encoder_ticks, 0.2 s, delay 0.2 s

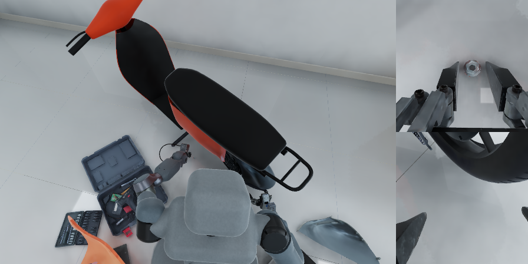R joints -104 57 30 91 24 6 -10, 306 -343 96, 79 19 -59, 24 -97 1, 101. L joints 29 -69 31 -47 -62 23 -15, 614 164 11, 54 -9 -84, -17 -99 0, 29. Camera -94 38 1515, 52 3 -86, 6 -100 0
869,2691,2394,3084,2322,2120,1934,101,2376,1264,2406,1509,1344,2307,1879,29

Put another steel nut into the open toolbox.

869,2691,2394,3084,2322,2120,1934,101,2375,1263,2410,1518,1349,2304,1891,0
